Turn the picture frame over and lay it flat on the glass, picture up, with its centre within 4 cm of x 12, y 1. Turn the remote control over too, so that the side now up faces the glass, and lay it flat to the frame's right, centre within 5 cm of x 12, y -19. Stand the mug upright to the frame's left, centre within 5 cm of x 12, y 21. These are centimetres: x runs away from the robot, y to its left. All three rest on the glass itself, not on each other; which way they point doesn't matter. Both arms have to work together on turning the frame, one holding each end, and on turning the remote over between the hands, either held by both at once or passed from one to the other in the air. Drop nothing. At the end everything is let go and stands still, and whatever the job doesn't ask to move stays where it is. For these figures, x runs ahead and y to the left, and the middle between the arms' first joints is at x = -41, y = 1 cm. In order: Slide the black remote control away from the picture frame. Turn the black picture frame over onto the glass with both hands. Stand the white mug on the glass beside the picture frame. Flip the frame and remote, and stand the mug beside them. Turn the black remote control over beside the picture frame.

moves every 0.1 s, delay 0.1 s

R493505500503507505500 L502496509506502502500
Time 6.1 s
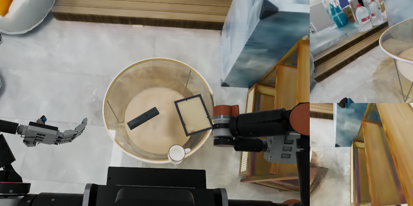C567 R618723319500581558423463552141e604656304 L380773343501533594600502499144e347758274

R486510500506514510500 L504491518512504504500
R478517500510523515500 L507485527519507507500e486490500
R472521500513529520500 L509481535525510509500e484487501
R475521497510533518500 L511480532524512510500
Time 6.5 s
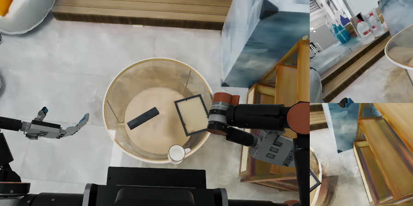C567 R611729319504573568448443563141e603659305 L383768353508509599599510491145e345756275

R481519494507536515500 L514477530522512511500
R486518492505538512500e508512507 L518476525521513511500
R489517491504539510500e513512507 L520476521520515510500
R493516491503539507500 L522478517519516511500
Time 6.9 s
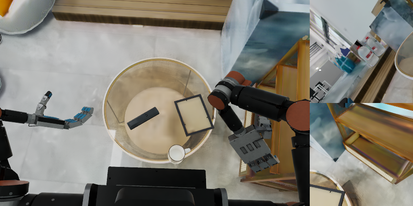C567 R603737316528567568500429570142e606664308 L391758365529477593593530478145e343751280

R496516490501540506500 L524478514518516511500
R499515492501540504500 L527479511516517511500
R500513494501540502500 L528480508515518512500
R501512497502540500500 L529481505515518513500
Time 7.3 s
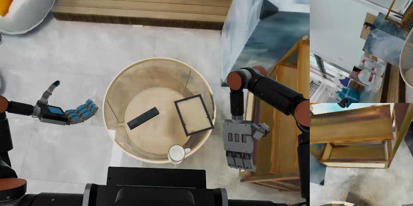C567 R601743313559568543545428553142e617670310 L402749370557461572578552466145e344745288

R502511500502540499500 L530483503514518513500
R501509503503540498500 L531486502514519513500
R500508506505540497500 L530487501514519513500
R497505511506540498500 L530489500515518513500
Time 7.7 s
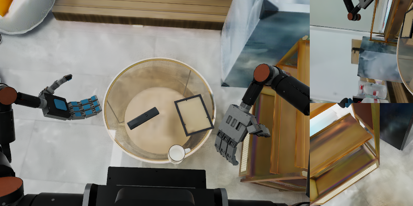C567 R600748313576565503564425514142e632673309 L415742370582462543555574461145e347738296

R494503514506540499500 L530491500516518513500
R486500517504540500500 L530494500516519514500
R479496520503540501500 L530495500517519514500
R471493525501539503500 L529497501518518514500
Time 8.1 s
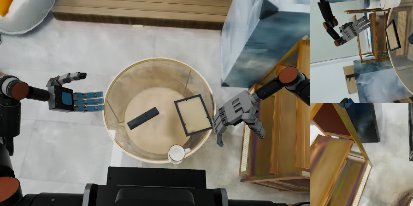C567 R595748320566565462557424469141e647670302 L428739370596474508528591470145e352732303

R465491528499539504500 L529499501518518514500
R461490533496539505500 L529500501518519514500
R458490537493538506500 L528500501519518515500
R459493543491537506500 L527502501519517514500
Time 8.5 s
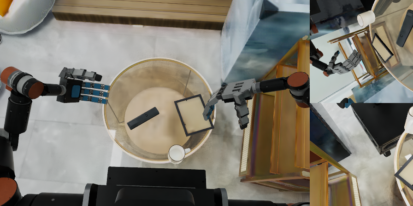C567 R579744334527566429534425443140e652668298 L440739370597497475501600494145e358728308

R459495549490537506500 L528503501519518514500
R463498551491535506500 L527505500518518515500
R466499554491534505500 L527506499519518515500
R469499558492534505500 L527508498519518514500
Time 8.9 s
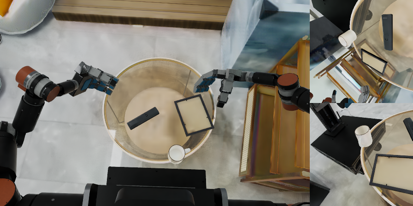C567 R563742357475554420508418443140e646670302 L452741370583529453482595527145e365725311

R472499558493533505500 L526510496517518515500
R473497557493533506500 L526514494517518516500
R474495558495534506500 L527516492517519515500
R479497546495532507500 L525521488515519515500
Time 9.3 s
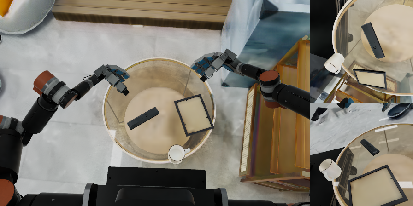C567 R552741385431541441488412454140e631669307 L463747367558561445475577559145e371724313

R483498538495532508500 L524526485515520516500
R493506525494531507500 L521532481514521516500
R500514513492529507500 L517537477512521516500
R512525500490527505500 L512541475510520516500e509515494
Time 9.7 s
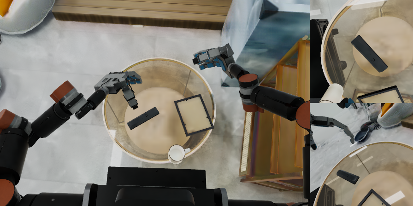C567 R548742400406527480480407470140e615668309 L472759360523583449481555582145e376727312

R520533489489526503500 L508543474509519515500e507515493
R527537480489524501500 L504541474506517513500
R530540474489522500500 L500539476505515512500
R520533482493513500500 L500524486503509507500
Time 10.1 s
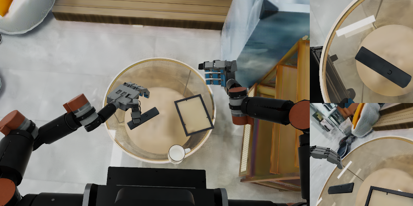C567 R557756394403522514477403495140e611669310 L474777349490591459495540591145e378731310

R507526492497504500500 L500510494501503503500
R503518497 L500503498
R501512499
R500506500
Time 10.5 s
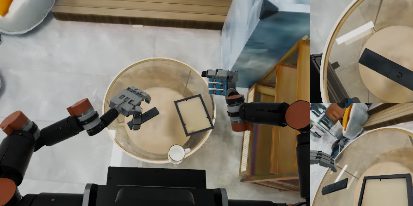C567 R561766390405522521477403501140e611672311 L474782347484591462498538592145e379733309

R500502500
hold
hold
R500501500
R500502500
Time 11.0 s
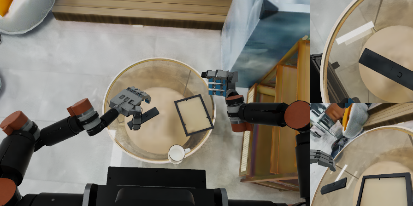C567 R561767390405522521477403501140e611673311 L474782347484591462498538592145e379733309

R500503500
R500503500
R500502500
hold
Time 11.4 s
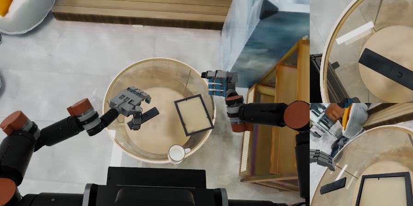C567 R561768390405522521477403501140e611674311 L474782347484591462498538592145e379733309

R500502500
R500503500
R500503500
R500502500
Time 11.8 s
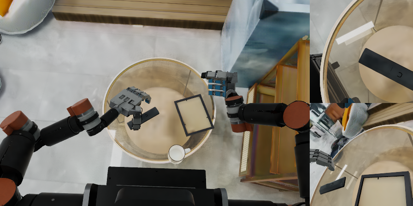C567 R561769390405522521477403501140e611674312 L474782347484591462498538592145e379733309

R500502500
hold
R500502500
R500502500
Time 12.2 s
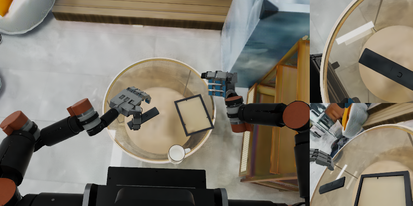C567 R561769390405522521477403501140e610675312 L474782347484591462498538592145e379733309

R500503500
R500503500
R500503500
hold
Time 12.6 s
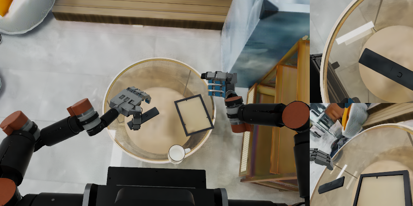C567 R561770390405522521477403501140e610676312 L474782347484591462498538592145e379733309

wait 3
R501499500
R501498500
hold
hold
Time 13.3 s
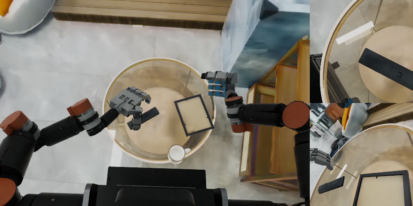C567 R561770390405522521477403501139e611676312 L474782347484591462498538592145e379733309

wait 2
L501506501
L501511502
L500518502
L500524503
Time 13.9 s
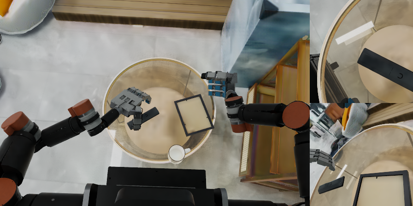C567 R561770390405522521477403501139e611676312 L474785347484591462498538592145e379734308

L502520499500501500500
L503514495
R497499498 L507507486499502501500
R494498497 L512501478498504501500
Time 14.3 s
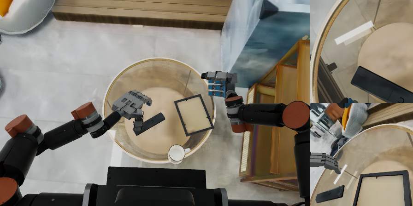C567 R561770390405522521477403501139e610675312 L476793346483591462499538592145e380738306

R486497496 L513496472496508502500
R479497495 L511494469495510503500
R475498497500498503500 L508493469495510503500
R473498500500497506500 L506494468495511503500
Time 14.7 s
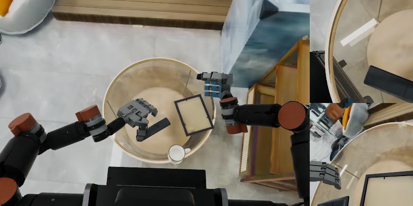C567 R554769389405521521478402501140e607676312 L480791333475588459509544589145e383736307

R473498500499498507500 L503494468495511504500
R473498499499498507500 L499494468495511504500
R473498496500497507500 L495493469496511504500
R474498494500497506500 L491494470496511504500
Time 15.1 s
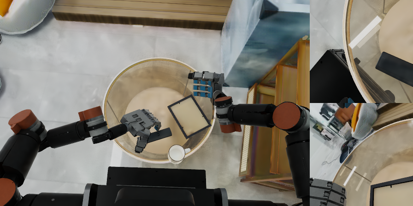C567 R542768389402511517489401500140e604678312 L480789319462583458521552583145e384732310

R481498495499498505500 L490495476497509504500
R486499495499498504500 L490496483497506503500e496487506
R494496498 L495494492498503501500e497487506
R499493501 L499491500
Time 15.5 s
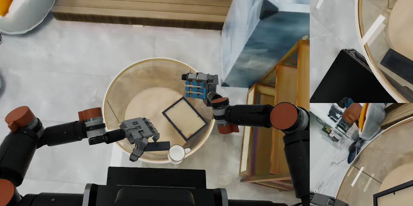C567 R535767387401505514495400501140e603679313 L476786310453579459528557578145e383727312

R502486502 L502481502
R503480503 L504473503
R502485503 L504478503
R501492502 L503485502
